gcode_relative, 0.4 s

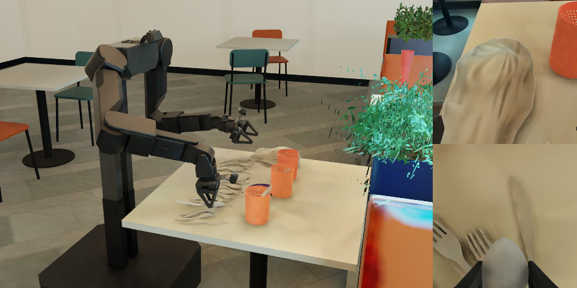R 459 -318 69, 12 1 -99, 17 -99 1, 33. L 440 251 117, 92 5 -38, 4 -100 -2, 99. Camera 1003 -1722 833, -33 88 -34, 94 35 0

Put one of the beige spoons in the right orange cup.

T1 G91 G1 X0.7 Y-0.7 Z1.6 A0.0 B-0.2 C-0.1 S26.5
